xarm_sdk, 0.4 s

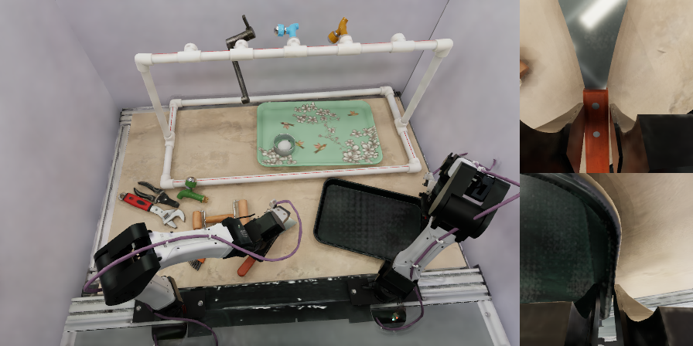R 159 -480 24, -24 3 -97, -34 -94 6, 12. L 141 41 41, 34 -28 -90, -66 -75 -1, 22. Camera -155 42 971, 51 -2 -86, -7 -100 -2
right.set_servo_cartesian([159.4, -479.9, 24.0, 176.5, 13.5, -20.8])
right.set_gripper_position(110)
left.set_servo_cartesian([141.0, 40.9, 41.1, -179.2, -26.3, -41.4])
left.set_gripper_position(210)

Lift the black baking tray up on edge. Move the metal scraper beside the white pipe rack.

right.set_servo_cartesian([159.3, -479.9, 24.0, 176.5, 13.5, -20.8])
right.set_gripper_position(0)
left.set_servo_cartesian([184.1, 57.4, 95.6, -179.5, -26.8, -38.0])
left.set_gripper_position(0)
